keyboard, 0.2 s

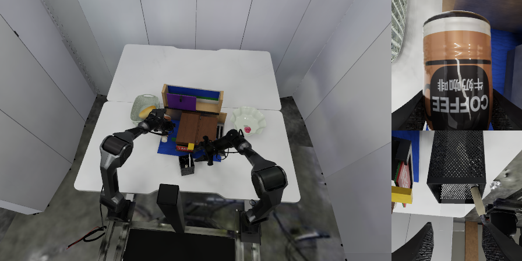R 29 893 405, -73 68 -7, 14 5 -99, 43. L -149 980 619, 13 90 42, 99 -14 -1, 55. Camera 1065, 2 85 52, 100 -3 0

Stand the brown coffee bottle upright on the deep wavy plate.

L> r2 l1 x40
